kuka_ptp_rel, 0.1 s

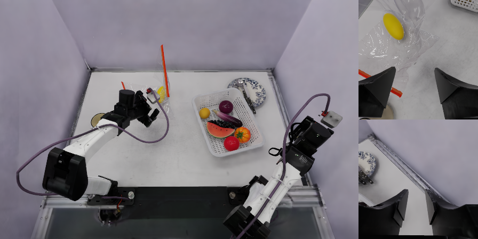R joints -45 37 42 -26 0 0, 189 -492 246, 66 -66 -35, -71 -71 0, 34. L joints -19 78 50 -8 16 25, 355 149 155, 64 -52 -56, -71 -67 -20, 81. Camera -170 2 944, 52 1 -86, 0 -100 -1

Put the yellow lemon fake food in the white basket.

R: GRIP(34.4)
L: PTP_REL {A1 0.75, A2 1.86, A3 0.83, A4 1.23, A5 0.40, A6 -0.48}
L: GRIP(82.0)
